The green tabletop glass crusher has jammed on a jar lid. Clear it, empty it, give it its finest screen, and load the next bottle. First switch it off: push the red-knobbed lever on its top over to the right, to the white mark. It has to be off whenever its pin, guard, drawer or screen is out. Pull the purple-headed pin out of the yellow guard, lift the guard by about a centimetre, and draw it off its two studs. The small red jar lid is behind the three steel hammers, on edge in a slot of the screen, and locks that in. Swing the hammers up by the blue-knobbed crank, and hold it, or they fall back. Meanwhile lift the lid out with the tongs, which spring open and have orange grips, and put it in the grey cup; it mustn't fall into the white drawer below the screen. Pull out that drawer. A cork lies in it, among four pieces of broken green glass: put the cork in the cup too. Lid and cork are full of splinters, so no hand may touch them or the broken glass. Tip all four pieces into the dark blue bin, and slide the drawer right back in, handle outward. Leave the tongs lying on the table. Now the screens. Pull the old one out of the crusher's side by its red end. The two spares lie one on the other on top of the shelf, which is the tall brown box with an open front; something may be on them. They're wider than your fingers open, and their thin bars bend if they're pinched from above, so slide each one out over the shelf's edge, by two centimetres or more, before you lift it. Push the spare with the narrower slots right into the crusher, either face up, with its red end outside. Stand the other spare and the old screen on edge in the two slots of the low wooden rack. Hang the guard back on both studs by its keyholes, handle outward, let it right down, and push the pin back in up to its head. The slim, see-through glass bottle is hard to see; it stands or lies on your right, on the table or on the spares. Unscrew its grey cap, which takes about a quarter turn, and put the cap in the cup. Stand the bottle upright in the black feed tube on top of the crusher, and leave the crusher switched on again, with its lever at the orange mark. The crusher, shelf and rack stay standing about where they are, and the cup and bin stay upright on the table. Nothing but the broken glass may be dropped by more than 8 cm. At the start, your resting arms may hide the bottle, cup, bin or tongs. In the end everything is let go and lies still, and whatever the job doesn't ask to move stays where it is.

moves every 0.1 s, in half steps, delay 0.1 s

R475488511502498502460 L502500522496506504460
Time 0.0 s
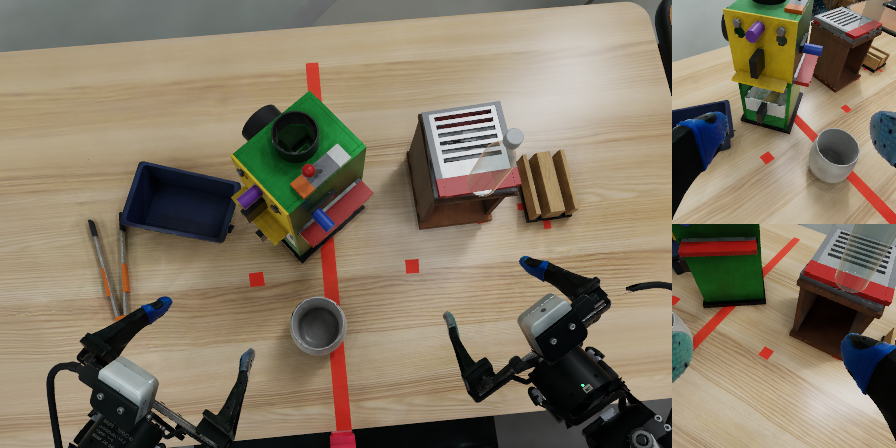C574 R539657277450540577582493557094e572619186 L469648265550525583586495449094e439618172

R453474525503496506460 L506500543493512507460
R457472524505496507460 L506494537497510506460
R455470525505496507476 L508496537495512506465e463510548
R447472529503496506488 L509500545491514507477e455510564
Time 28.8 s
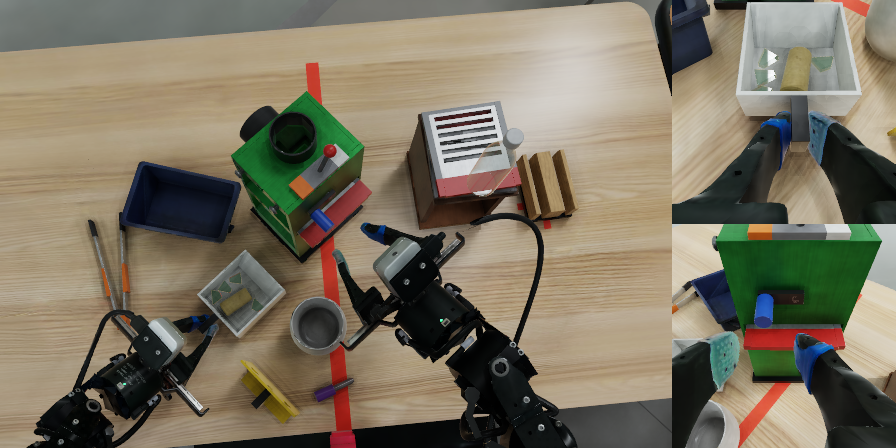C574 R502657289435530570573499568034e561636205 L460697270560551562571502430010e426625208

L504512502
L502510502
L502504502500498498527
L502504500498500498527
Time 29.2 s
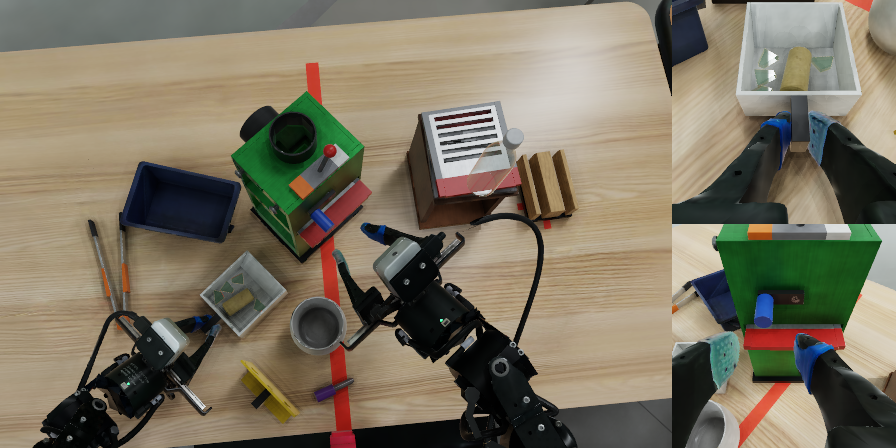C574 R502657289435530570573499568034e561636205 L460699270560550562571501430010e428627209

L502502500498500498521
hold
hold
hold
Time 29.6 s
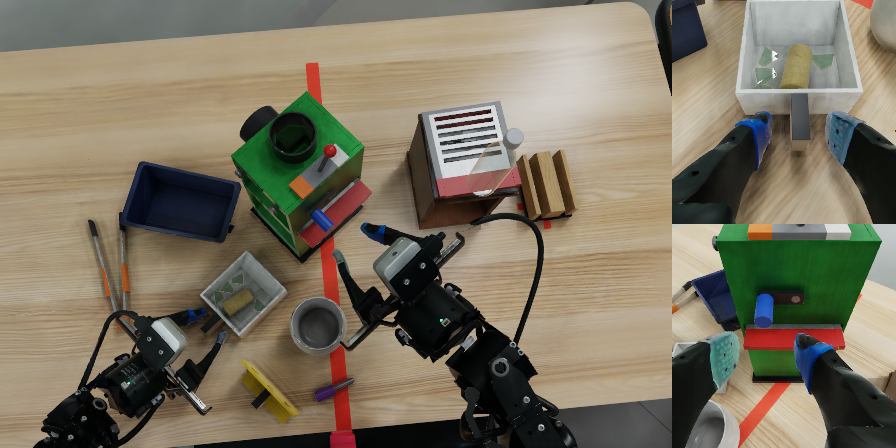C574 R502657289435530570573499568034e561636205 L460699270560550562572501430036e428627209

hold
hold
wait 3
L489474489
L478450478
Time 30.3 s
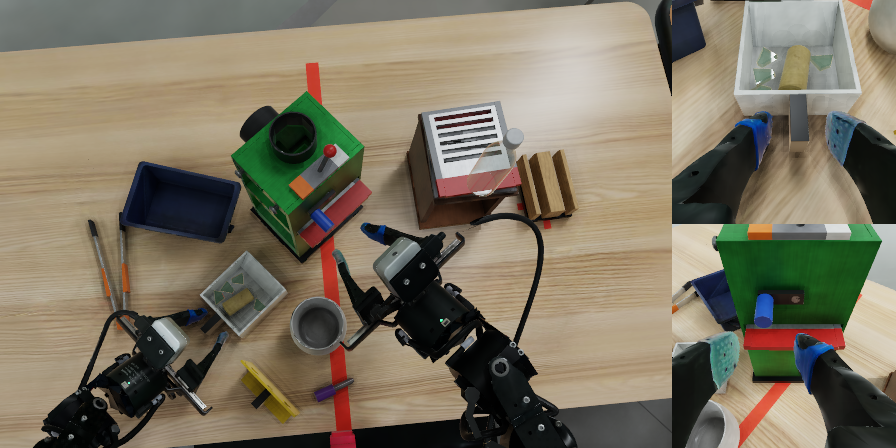C574 R502657289435530570573499568034e561636205 L461699270561550562571500430036e427626208

L472442479502488502500
L477444488504476500500
L480460498504468498500
L473476507502466498500
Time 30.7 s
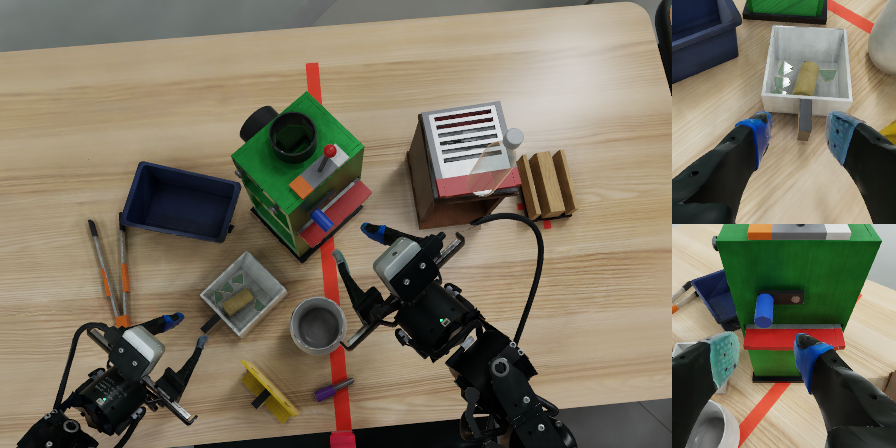C574 R502657289435530570573499568034e561636205 L455689268552549570579501439036e421619202

L464488516504464498500
L454494519504462500500
L445502522504462500516
L447506525504464498516
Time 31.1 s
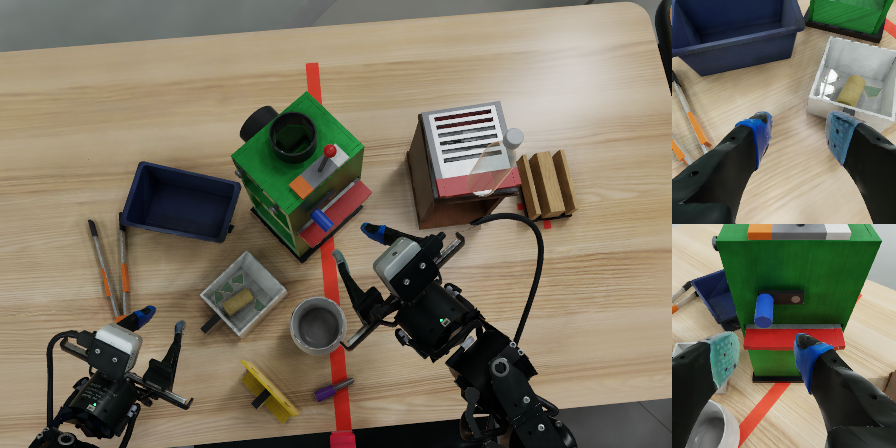C574 R502657289435530570573499568034e561636205 L447686272533546582592502462039e421618198

L441512526502462500510
L437512528502460500500
L441514526504460500500
L447512527504464502500
